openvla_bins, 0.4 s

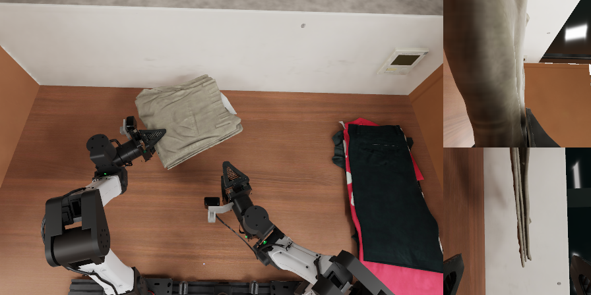R 11 74 756, -43 -80 42, 5 -49 -87, 91. L -181 -44 805, 83 -49 26, 1 -47 -88, 14. Camera 904, 2 -42 -91

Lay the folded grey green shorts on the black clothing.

120 131 131 132 136 123 255 130 135 132 123 132 134 0
